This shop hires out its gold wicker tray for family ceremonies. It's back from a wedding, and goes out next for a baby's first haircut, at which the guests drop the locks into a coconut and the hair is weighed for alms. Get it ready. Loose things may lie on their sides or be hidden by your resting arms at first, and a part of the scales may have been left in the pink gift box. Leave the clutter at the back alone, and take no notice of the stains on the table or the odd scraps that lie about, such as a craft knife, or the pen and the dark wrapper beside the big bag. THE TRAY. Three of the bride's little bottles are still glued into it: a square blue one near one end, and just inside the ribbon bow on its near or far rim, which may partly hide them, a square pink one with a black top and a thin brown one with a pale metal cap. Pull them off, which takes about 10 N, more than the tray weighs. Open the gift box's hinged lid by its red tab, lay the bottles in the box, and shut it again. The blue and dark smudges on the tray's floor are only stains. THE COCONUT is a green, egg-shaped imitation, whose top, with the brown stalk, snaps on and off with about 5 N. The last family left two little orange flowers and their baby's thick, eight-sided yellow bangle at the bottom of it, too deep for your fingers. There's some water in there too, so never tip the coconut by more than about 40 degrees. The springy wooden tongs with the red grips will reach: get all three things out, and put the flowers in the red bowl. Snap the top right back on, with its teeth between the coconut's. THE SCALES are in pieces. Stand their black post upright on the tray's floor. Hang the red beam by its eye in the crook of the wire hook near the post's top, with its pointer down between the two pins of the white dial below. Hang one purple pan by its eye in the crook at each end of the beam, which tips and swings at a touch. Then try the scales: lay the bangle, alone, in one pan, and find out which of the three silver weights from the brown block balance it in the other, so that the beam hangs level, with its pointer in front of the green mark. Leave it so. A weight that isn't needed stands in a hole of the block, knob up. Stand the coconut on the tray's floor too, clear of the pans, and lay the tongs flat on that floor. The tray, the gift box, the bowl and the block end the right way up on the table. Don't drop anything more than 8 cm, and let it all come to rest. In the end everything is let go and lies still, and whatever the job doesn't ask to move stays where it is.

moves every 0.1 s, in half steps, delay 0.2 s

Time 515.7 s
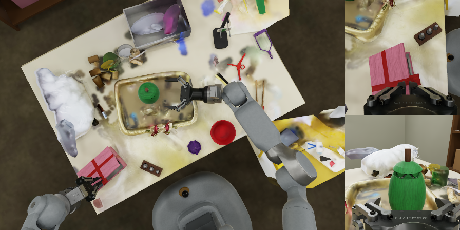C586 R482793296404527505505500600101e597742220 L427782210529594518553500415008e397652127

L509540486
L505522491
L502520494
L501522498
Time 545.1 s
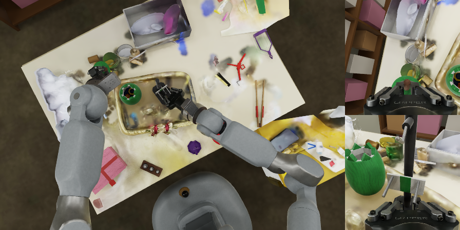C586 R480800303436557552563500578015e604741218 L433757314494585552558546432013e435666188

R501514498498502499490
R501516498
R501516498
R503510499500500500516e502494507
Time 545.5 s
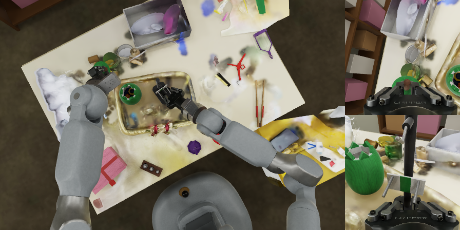C586 R480801303437557552564501577015e603741218 L433757314494585552558546432013e435666188

R501508496500500500516e504492508
R503504499501500498514
R505508498499500497505
R506510496
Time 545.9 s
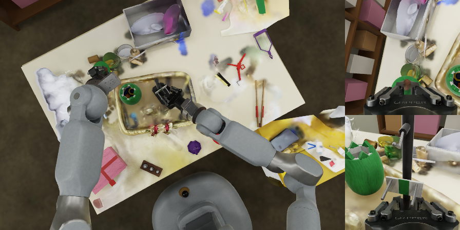C586 R479801304436556553564501577029e603740219 L433757314494585552558546432013e435666188

R505510498
R503510497
R504510495
R506512496
R506512496
R504512495
R504512495
R504512495
R504512495
R504512495
R504508495
R503506497
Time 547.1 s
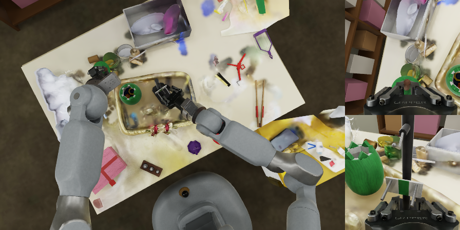C586 R480802304436557553564501577030e603740219 L433757314494585552558546432013e435666188

hold
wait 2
R520486486
R538470471
R551476481501514504500
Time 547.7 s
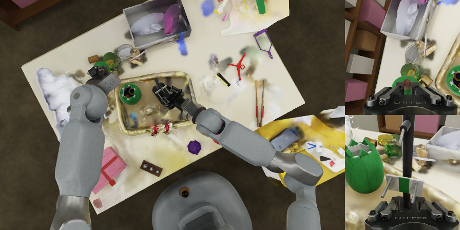C586 R481802303437557552564501577030e604740218 L433757314494585552558546432013e435666188

R551490494497528509500
R547502493492532512500
R545496498493534514500
R540492499492534516500
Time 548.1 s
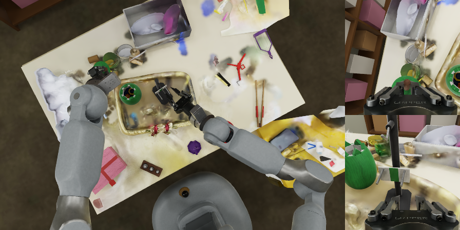C586 R492800300444556561576506565030e612742211 L433757314494585552558546432013e435666188

R537492498490532518500
R534486501490530518492
R533484503488530517492
R529484501487530519494
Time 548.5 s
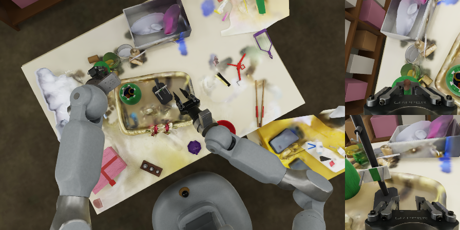C586 R501799300453555569588519544028e613746203 L433757314494585552558546432013e435666188

R528480503487530521500
R528482503485530520500
R527480507485530520500
R527480507485528520500
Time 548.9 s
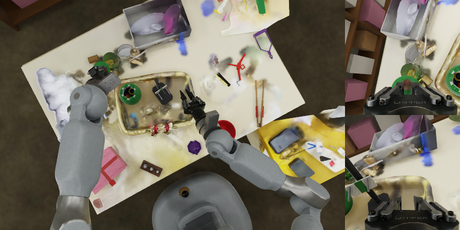C586 R507796300462557573591535521023e612750196 L433757314494585552558546432013e435666188

R528480510483528519500
R528480512483528519500e470522471
R526480511483526519500e467522474
R528484510481526519500
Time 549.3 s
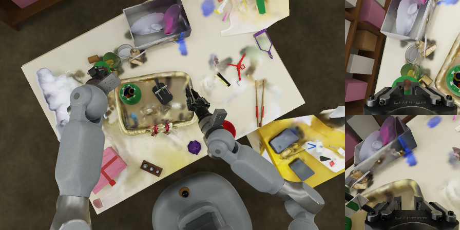C586 R513793301469561572588548497023e608754192 L433757314494585552558546432013e435666188

R531482515481526519500
R528482516481526519500
R531484519481528519500
R531486519481528519500
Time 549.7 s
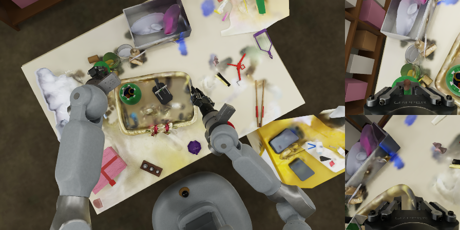C586 R518792302473569567578557473023e601757189 L433757314494585552558546432013e435666188

R533488522479526518500
R535490522477526518500
R536492525478526516500
R536496525478526516500
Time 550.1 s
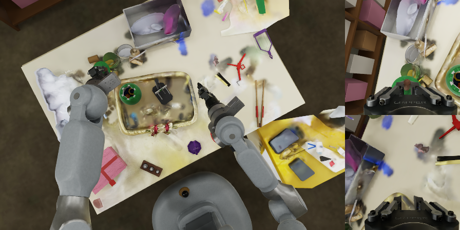C586 R524790305476575561565560453023e596758190 L433757314494585552558546432013e435666188

R538498526478526516500
R542500527478526516500e496488537
R542502527475526517500e504482544
R549504529477526513500
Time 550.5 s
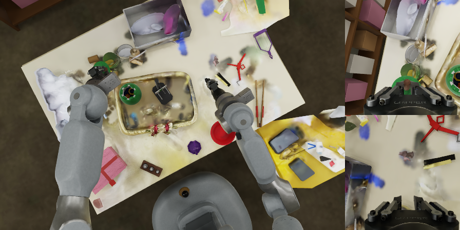C586 R531790309476583550545555430023e590757196 L433757314494585552558546432013e435666188

R548504531477526513500
R547510531474524514500
R548512533474526514500e510472552
R552514533475526512500e519466555
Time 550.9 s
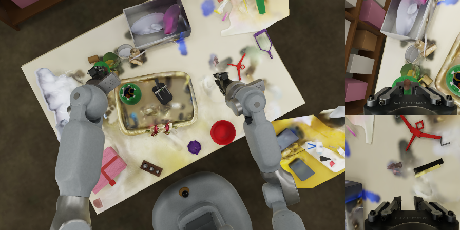C586 R540792314475589538527544414023e589754205 L433757314494585552558546432013e435666188

R559518533473524510500
R554520533473524512500
R555520536473526512500
R554522533473524510500e518450559
